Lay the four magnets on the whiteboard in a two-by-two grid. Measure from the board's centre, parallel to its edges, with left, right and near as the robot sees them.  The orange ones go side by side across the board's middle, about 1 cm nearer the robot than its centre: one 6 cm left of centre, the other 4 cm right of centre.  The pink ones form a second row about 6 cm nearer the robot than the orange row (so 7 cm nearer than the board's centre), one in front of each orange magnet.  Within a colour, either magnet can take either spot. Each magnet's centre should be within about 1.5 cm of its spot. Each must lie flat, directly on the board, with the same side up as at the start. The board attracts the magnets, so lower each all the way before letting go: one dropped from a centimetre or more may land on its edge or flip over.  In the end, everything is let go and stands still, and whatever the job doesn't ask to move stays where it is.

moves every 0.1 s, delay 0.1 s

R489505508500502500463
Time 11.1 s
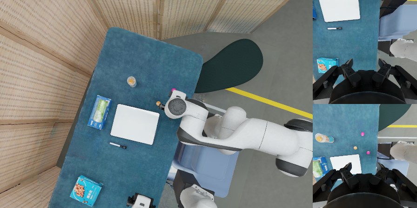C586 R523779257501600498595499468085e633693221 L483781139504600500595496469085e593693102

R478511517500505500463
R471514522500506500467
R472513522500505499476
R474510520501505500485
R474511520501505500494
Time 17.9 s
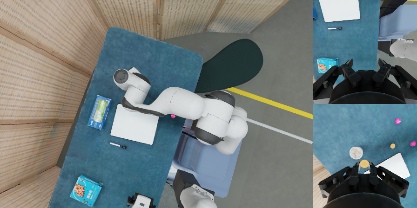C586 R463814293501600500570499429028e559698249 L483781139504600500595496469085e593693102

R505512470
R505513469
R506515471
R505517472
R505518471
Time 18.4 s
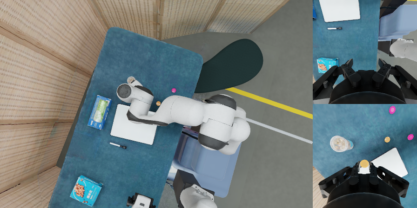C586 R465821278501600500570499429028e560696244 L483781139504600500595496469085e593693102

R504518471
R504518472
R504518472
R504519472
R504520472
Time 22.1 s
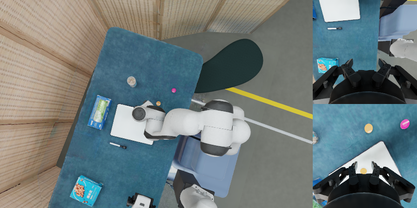C586 R482841254500600500570500428048e561696239 L483781139504600500595496469085e593693102

R527501521
R526501520
R525502519
R524501518
R516501512
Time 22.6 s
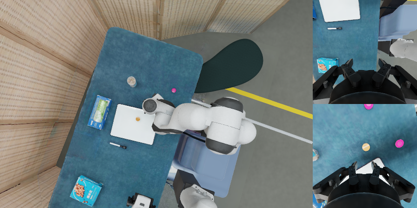C586 R496842264500600500570500428048e567693242 L483781139504600500595496469085e593693102

R511502508
R509505507
R511505509
R509505508
R506503505
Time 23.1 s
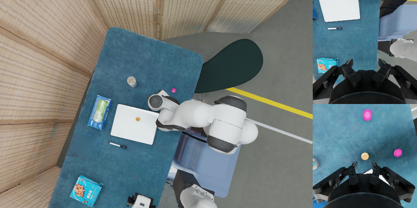C586 R502843269500600500570500428048e568692243 L483781139504600500595496469085e593693102

R505503504
R505503505
R505504505
R505503505
R504502503
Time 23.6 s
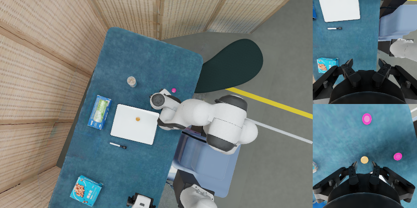C586 R505845271500600500570500428048e568692244 L483781139504600500595496469085e593693102

R502501501
hold
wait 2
R500506500
R499512501
R499515501
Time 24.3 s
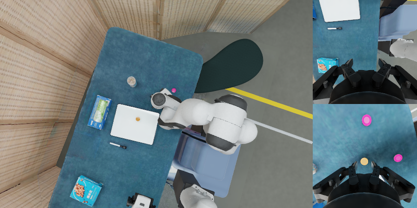C586 R506846272500600500570500429048e568693244 L483781139504600500595496469085e593693102

R498512501
R499505500500500500460
R499502499500500500460
R499501499500500500460
R499501499500500500464
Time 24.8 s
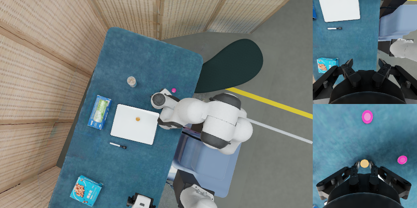C586 R505850272500600500570500429032e564695246 L483781139504600500595496469085e593693102

R500501499500500500472
R500501499500500500473
R500500499500501500473
R500498499
R500492500
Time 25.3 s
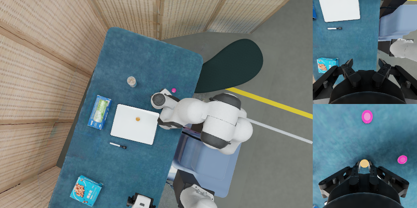C586 R505850272500600500570500428028e564695246 L483781139504600500595496469085e593693102

R500485500
R501477501
R502475501
R502485501
R502496501
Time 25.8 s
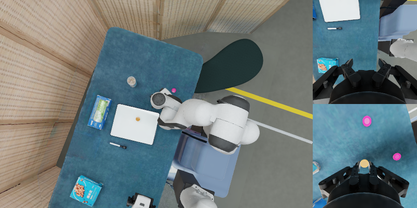C586 R505842272500600500569500428028e570691243 L483781139504600500595496469085e593693102

R502502501
hold
R500498501
R500498501
hold
